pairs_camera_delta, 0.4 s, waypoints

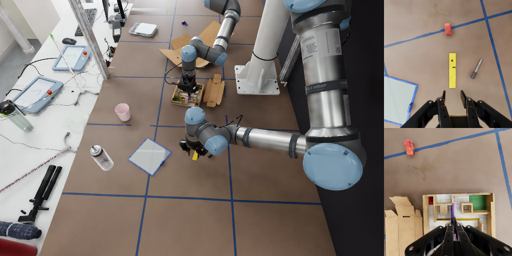R -15 -204 1357, 1 58 82, -98 -17 14, 4. L 11 130 1084, 1 57 82, 95 25 -18, 43. Camera 1020, -1 -57 -82

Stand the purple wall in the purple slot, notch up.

R: position x=+0 y=+1 z=+1 rotation rx=+0.0 ry=-0.3 rz=-0.4 grip=+15 | L: position x=+0 y=+0 z=+0 grip=-1
